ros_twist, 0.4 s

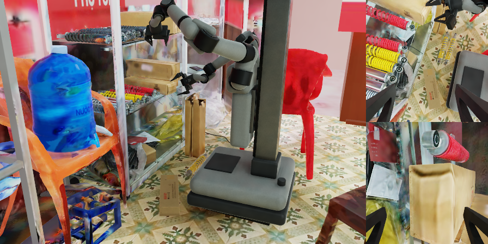R 457 -235 533, 86 21 -47, 49 -10 86, 90. L 405 83 836, 15 -59 -79, -97 -25 0, 68. Camera -362 1679 1071, 35 -87 -34, -93 -37 0

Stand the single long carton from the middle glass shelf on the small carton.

right_twist: {linear: {x: 0.055, y: 0.005, z: -0.025}, angular: {x: -0.01, y: -0.14, z: 0.02}}
right_gripper: {position: 0.090}
left_twist: {linear: {x: 0.000, y: 0.000, z: 0.000}, angular: {x: 0.00, y: 0.00, z: 0.00}}
left_gripper: {position: 0.070}
